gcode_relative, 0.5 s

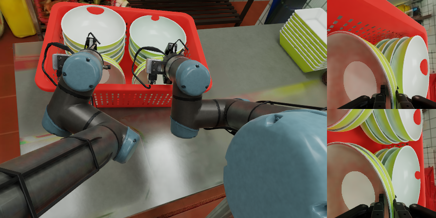R 592 -281 202, 76 -17 -63, 60 -18 78, 13. L 644 -45 197, 75 -16 -65, 62 -17 76, 13. Camera 88 16 775, 46 -33 -83, -32 -93 19

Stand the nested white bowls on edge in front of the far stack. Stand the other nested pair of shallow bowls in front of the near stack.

T1 G91 G1 X0.1 Y0.0 Z0.4 A0.0 B0.0 C0.0 S42.7
T2 G91 G1 X0.6 Y0.1 Z-0.7 A0.0 B0.2 C0.0 S43.5
